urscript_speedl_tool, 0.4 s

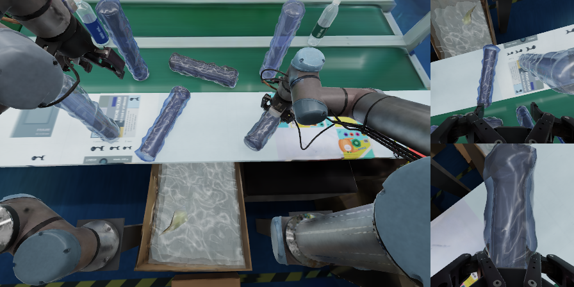R 255 676 381, 0 100 0, -80 0 60, 62. L -288 413 368, 4 98 20, -98 -1 22, 88. Camera 743, 2 93 36, 100 -3 0

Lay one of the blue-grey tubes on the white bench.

speedl(in_tool([0.000, 0.000, 0.000, 0.00, 0.00, 0.00]), a=5) # right
rq_move(192) # right
speedl(in_tool([-0.004, -0.116, 0.276, 0.03, 0.24, 0.19]), a=5) # left
rq_move(0) # left
